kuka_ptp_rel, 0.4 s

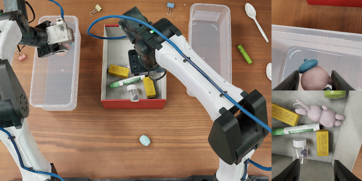R joints 36 112 100 -69 4 27, 339 -26 153, 15 4 -99, 14 -99 -1, 39. L joints 10 126 97 -51 34 92, 462 244 73, 24 -52 -82, -97 -17 -18, 38. Camera 26 10 906, 31 0 -95, -1 -100 0

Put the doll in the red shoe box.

R: PTP_REL {A1 -4.27, A2 -1.84, A3 -2.20, A4 0.60, A5 -0.38, A6 -5.10}
R: GRIP(39.3)
L: PTP_REL {A1 -1.48, A2 -3.64, A3 5.22, A4 -8.05, A5 1.09, A6 -5.78}
L: GRIP(0.0)
